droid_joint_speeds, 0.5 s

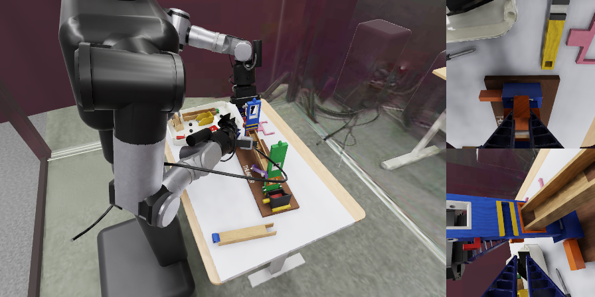R joints 6 -10 43 -96 31 11 18, 329 71 124, 78 51 -37, -19 -38 -91, 12. L joints -49 42 -46 -71 78 72 -21, 397 142 109, -5 -30 -95, 99 -12 -1, 16. Camera -19 -605 821, 26 64 -72, 92 -38 0

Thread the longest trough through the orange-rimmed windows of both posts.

[0.00, 0.00, 0.00, 0.00, 0.00, 0.00, 0.00, 0.89, -0.01, -0.04, -0.02, -0.01, -0.03, -0.01, -0.06, 0.86]
